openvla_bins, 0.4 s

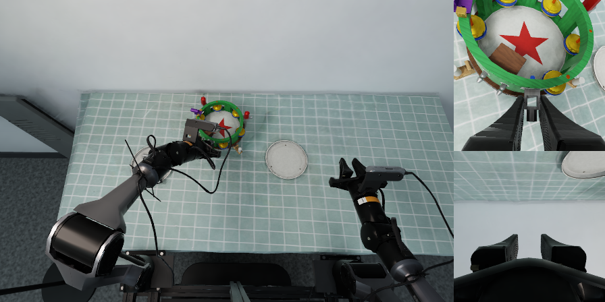R 351 35 723, 2 -70 72, -100 -2 1, 29. L -60 -16 806, 38 -13 92, 91 23 -34, 15. Camera 851, 0 -39 -92

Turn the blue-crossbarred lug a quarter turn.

128 128 128 128 128 128 77 128 129 128 139 99 141 0
